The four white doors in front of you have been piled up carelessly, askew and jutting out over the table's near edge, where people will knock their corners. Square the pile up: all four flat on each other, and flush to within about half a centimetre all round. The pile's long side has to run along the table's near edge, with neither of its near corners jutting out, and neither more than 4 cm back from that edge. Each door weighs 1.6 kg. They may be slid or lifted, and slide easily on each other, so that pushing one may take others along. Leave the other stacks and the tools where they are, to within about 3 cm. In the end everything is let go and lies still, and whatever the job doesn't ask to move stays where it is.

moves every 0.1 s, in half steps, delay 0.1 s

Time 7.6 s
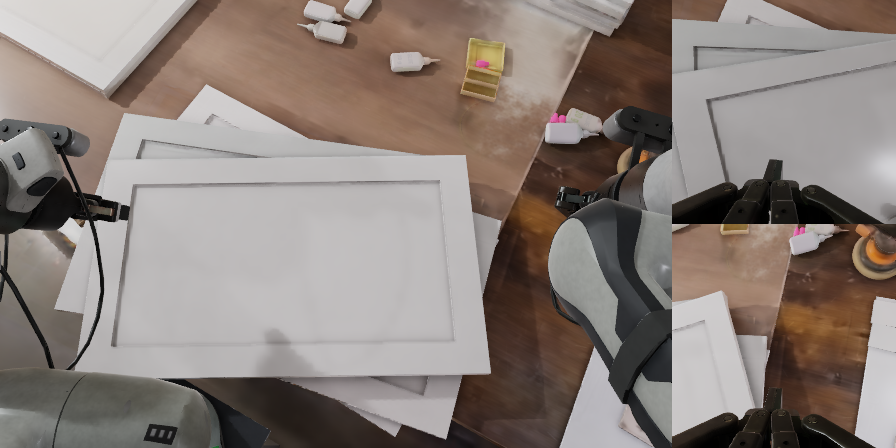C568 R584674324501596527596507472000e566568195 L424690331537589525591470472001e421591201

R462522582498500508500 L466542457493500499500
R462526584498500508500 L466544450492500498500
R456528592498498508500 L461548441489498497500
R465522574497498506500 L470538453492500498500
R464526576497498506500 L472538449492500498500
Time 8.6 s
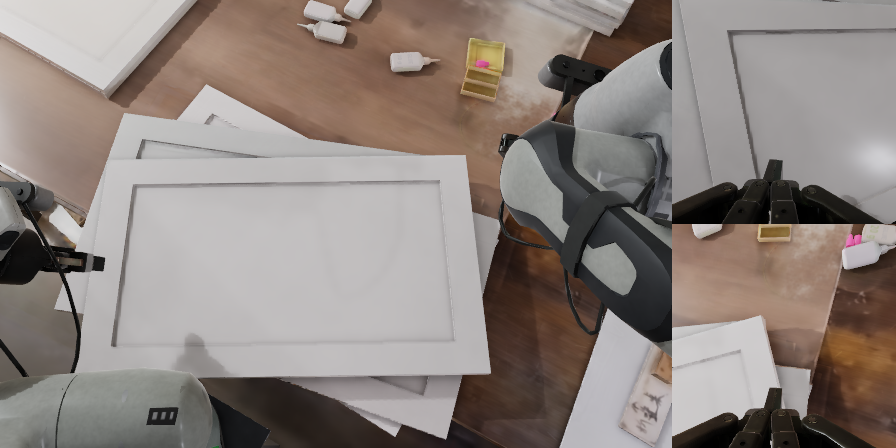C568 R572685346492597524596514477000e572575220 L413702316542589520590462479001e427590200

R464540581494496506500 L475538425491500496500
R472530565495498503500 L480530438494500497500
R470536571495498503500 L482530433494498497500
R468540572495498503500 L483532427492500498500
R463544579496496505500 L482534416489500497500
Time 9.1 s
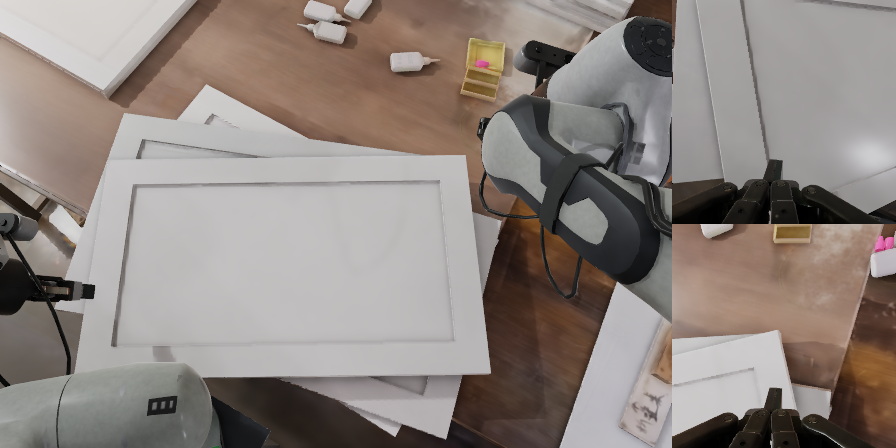C568 R567692357488597521596516479000e574582232 L409707305544588517589459483001e432590199

R472534565 L489528433492500498500
R471540568495498503500 L490526431491500496500e529502495
R472544570495496503500 L489526424491500496500e531504495
R467550577495496503500 L488528415490500494500
R473538564 L489520433494500497500
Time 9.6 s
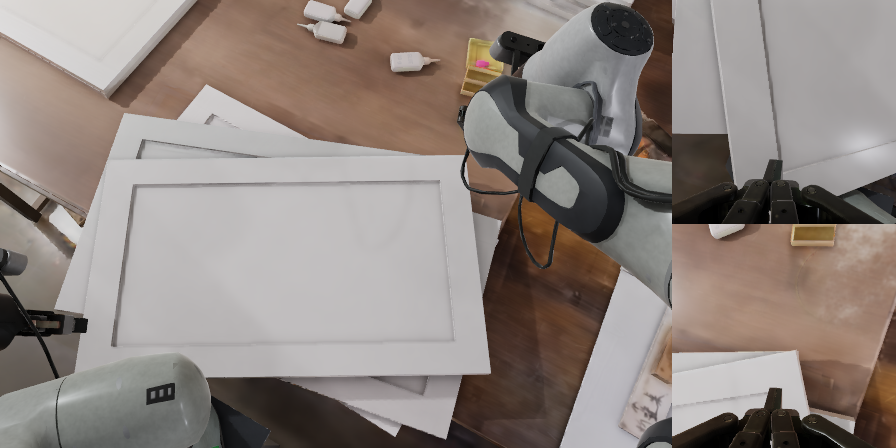C568 R561701368484597518596519482000e575592244 L407712292547588513588455488001e438590199

R472544565496496505500 L487518430494498497500
R473546564496496505500 L487518425491500496500
R474544566496496505500 L488518420491500496500
R474540562497496504500 L490516426491500496500e522500502
R478536555 L490514435492500498500e518502499
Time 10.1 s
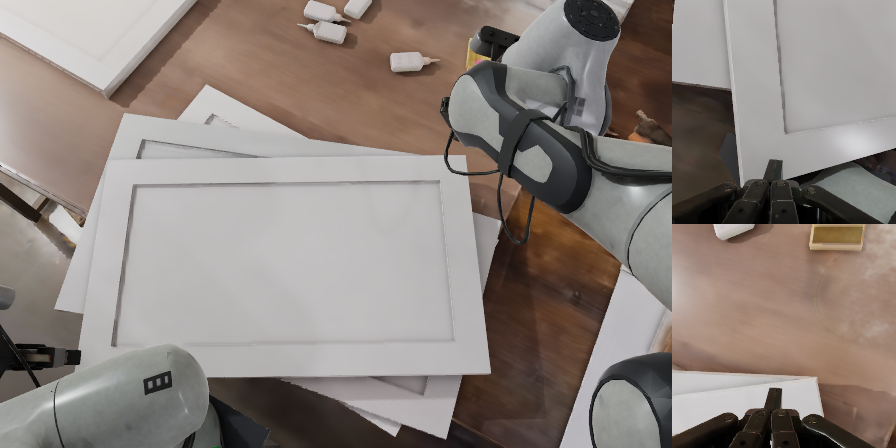C568 R556709376480597516596522483000e575603253 L405714282549587512587452492001e443591198

R481530549498494501500 L494512447492502498500
R485524540498494501500 L496508454494502497500
R488516536 L497508461495502498500
R489512531 L496508463495502498500
R492510527498494501500 L497508465495504498500
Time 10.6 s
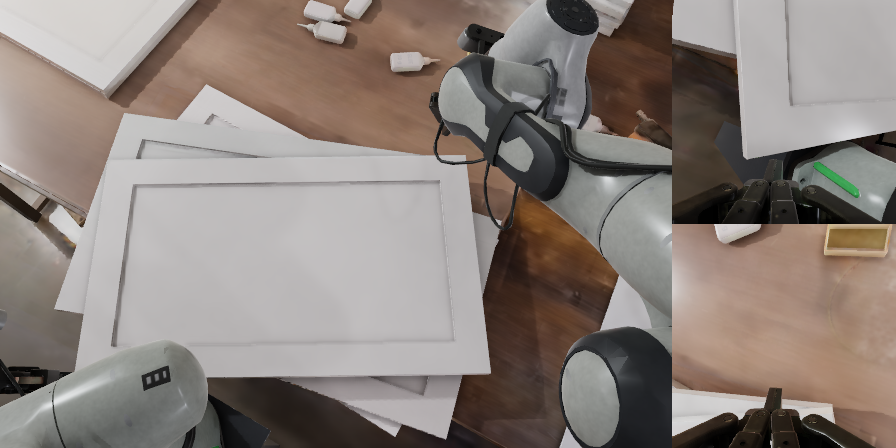C568 R553715382478597515596524483000e575612258 L404715275550586510587450495001e446591198

R491510525498494501500 L497508465495504498500e504506495
R493510524498494501500 L497508465495504498500e503508494
R492510523 L498506467
R493506520 L499502478
R492502515 L499502485
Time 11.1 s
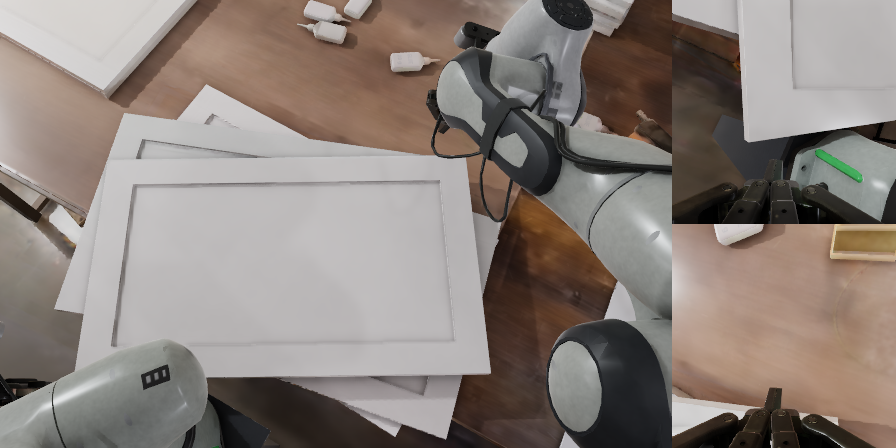C568 R552718385477596513595525484000e574618261 L404717270551586508586449497001e446591198

R495498512 L499500489
R496496509 L499500489
R497494506 L499500489
R497496506 L499500489
R498498505 L500500491
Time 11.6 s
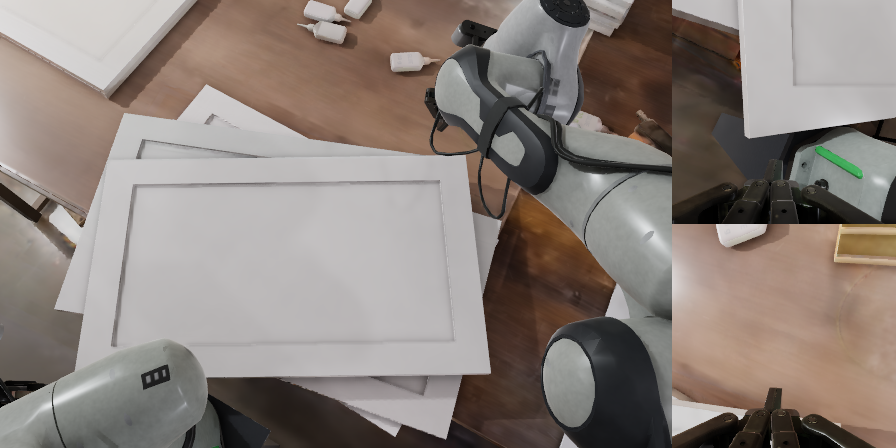C568 R552717386477596513596525485000e574619262 L404717269551586507586449497001e446591198

L500500496
hold
hold
hold
L500498504
